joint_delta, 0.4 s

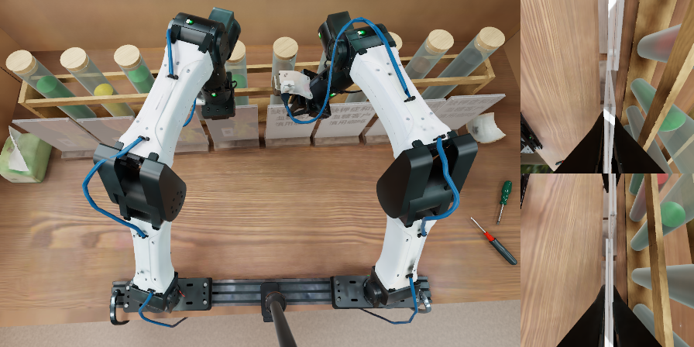R joints 15 125 117 -76 -32 -78, 411 -55 179, -4 54 -84, 100 6 -1, 6. L joints -20 128 128 -90 2 -112, 405 107 183, 1 -4 -100, 100 6 1, 6. Camera 62 27 786, 31 -1 -95, -2 -100 0

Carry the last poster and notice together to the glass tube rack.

R496500488508498502494 L499502486508497512494
